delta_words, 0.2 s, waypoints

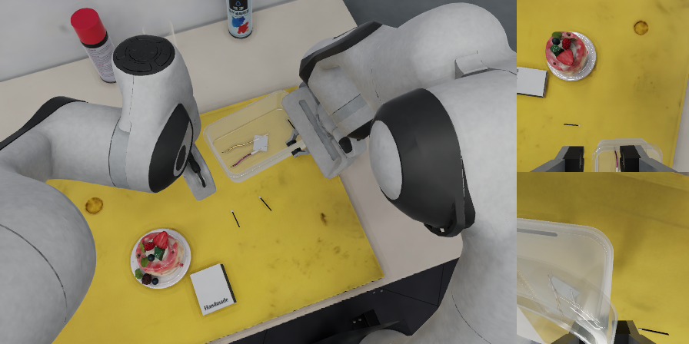R 80 838 414, -65 74 -17, 49 23 -84, 12. L -130 669 309, 0 100 0, -50 0 86, 26. Camera 918, 0 92 39, 100 0 0

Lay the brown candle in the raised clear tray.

R down 7 away 4 tipaway 0 close 12 L right 0 open 1
